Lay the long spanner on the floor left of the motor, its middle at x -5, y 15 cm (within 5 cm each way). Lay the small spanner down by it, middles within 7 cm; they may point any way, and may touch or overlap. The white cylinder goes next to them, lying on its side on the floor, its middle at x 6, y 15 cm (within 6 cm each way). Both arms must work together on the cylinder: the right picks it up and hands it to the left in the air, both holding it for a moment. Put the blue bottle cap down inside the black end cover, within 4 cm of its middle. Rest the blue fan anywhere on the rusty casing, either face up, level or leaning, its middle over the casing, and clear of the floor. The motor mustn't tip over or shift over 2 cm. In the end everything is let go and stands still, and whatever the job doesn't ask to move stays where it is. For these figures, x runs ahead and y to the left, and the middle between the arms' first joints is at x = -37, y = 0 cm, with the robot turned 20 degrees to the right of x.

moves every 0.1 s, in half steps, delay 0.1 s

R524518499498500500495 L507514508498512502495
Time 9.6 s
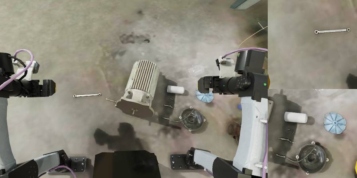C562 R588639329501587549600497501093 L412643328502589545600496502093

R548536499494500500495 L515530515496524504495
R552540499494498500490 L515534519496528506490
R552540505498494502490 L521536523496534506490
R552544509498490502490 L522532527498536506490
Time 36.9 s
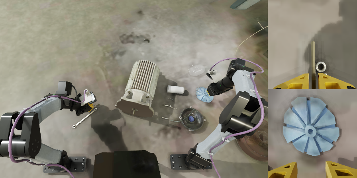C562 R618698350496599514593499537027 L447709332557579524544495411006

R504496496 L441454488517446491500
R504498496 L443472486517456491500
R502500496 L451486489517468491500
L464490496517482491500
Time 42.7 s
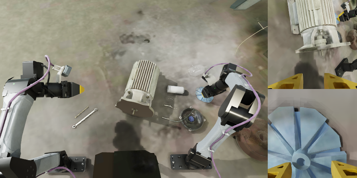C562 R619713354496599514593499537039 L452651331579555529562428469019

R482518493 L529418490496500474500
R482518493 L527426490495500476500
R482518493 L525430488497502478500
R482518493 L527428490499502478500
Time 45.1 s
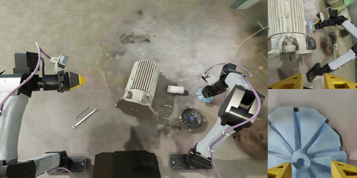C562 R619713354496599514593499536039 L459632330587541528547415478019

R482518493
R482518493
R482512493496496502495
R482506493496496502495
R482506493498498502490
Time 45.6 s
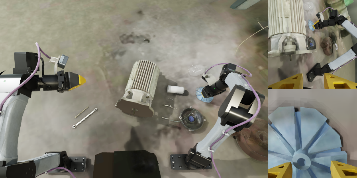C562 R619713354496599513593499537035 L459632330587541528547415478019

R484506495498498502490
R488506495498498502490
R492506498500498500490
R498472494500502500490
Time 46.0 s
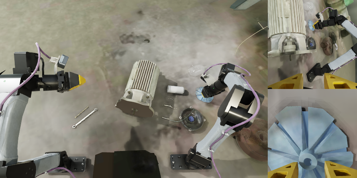C562 R617714353495599512593500538022 L459632330587541528547415478019

R507438490502506500490
R530412466502520500491
R552388441502534498492
R565384428504540496495
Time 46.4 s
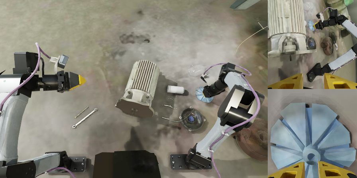C562 R619710350494599510595502533007 L459632330587541528548415478019

R569392424506540496495
R559412425504536498500
R533440446502524500500
R532446444502522500500
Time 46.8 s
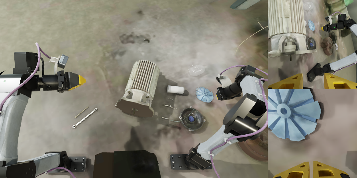C562 R629700341498599513599500515000 L459632330587541528548415477019

R536444438502524498500
R545436427502528498500
R534442438502524498500
R532446438502522498500
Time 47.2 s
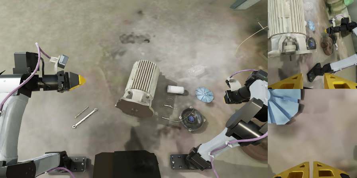C562 R638696332500599513600500501000 L459632330587541528548415478019

R532448436502524498500
R543442426502528498500
R534446438502524498500
R534446440502522496500
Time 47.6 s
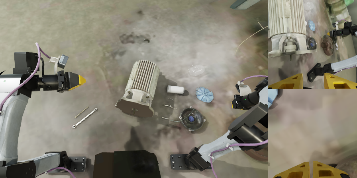C562 R643694325500599512600501490000 L459632330587541528548415478019

R538446440504524496500
R550442433506528494500
R541442446506522492500
R539444448506522492500
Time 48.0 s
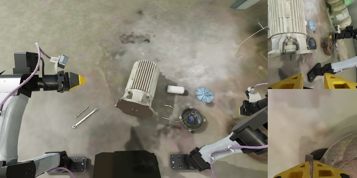C562 R650693315500599510597502478000 L459632330587541528548415478019

R539446444506522492500
R550446433504528492500
R541450444504524492500
R539454448504522494500
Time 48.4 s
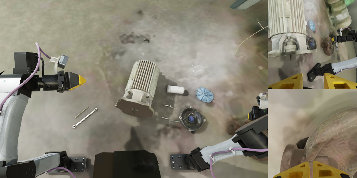C562 R657691307503599511594501466000 L459632330587541528548415478019

R539462444504522496500
R550464433502528496500
R539472444502522498500
R535486448502520500500
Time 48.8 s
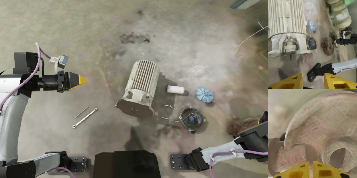C562 R664687298507599511589499454000 L459632330587541528548415478019

R531496452500518502500
R533498452500520502500
R533502454502516500500
R526504466502510500500
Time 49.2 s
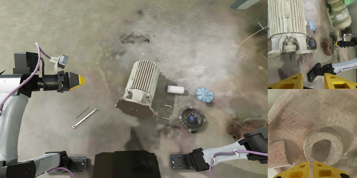C562 R669689291507599510584499446000 L459632330587541528548415478019

R521504477
R519506487
R517504491502500494500
R514504493502498494500
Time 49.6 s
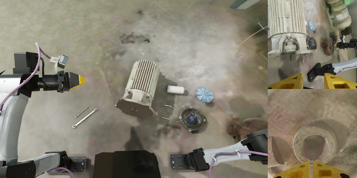C562 R671692287505599509582501443000 L459632330587541528548415478019

R510508493
R506512492
R504514492
R502516492
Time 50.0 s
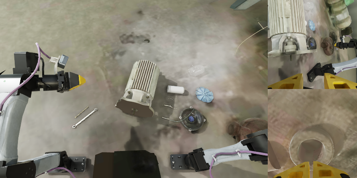C562 R672694288507599510583500444000 L459632330587541528548415478019

R502510492
R502504492
R504500492
R502500492
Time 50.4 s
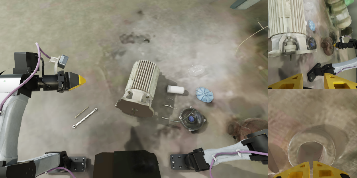C562 R672695288507599510583500444000 L459632330587541528548415478019

R503500490
R500500492
R500500496
hold
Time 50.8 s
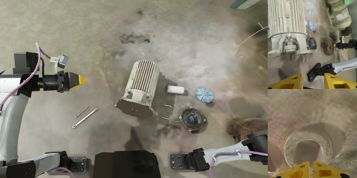C562 R672695286507599510583499444000 L459632330587541528548415478019

hold
hold
R483480519502500500540
R470460534502500500540
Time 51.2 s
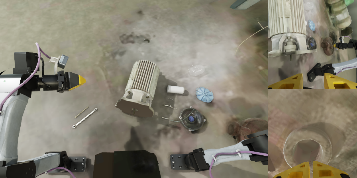C562 R672695286507599510583499444008 L459632330587541528548415478019

R451462553502502500533
R434464570502502498511
R423464573502502498506
R427468572502506496500
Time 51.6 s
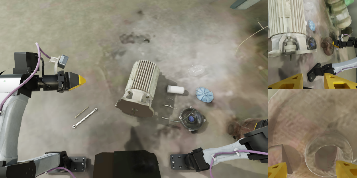C562 R666695294505599510584501446049 L459632330587541528548415478019

R438472568502508494500
R440478566502508492500
R442478567503508490500
R444478567503510488500
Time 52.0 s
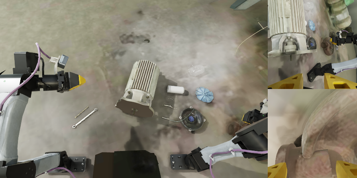C562 R653696306502600510585504447050 L459632330587541528548415478019

R448476567503510488500
R448478567503510488500
R450480567503510488500
R448480565503510488500
